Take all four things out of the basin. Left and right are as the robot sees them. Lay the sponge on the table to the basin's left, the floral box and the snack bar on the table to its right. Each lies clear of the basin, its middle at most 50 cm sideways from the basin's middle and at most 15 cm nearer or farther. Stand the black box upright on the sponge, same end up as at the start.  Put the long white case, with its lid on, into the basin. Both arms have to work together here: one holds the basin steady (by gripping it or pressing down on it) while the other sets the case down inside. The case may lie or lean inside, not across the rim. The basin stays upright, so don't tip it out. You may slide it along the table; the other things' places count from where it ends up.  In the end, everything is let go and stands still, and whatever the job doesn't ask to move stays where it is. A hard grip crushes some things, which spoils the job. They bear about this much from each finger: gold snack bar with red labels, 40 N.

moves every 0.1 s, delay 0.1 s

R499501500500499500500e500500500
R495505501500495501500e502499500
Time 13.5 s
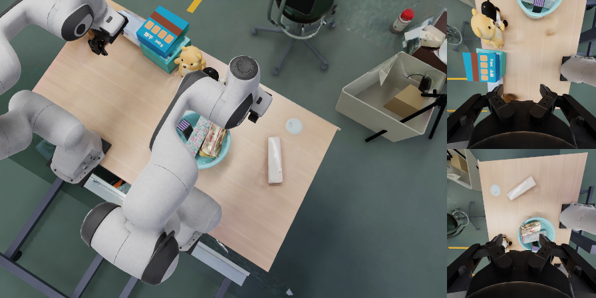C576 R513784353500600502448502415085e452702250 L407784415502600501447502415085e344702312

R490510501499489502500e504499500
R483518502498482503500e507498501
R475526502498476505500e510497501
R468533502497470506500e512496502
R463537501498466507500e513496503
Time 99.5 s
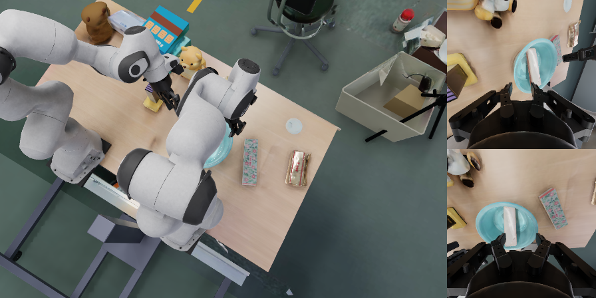C576 R500821350477593472577500437071e472693279 L456822369527585455567449446044e355695360

done
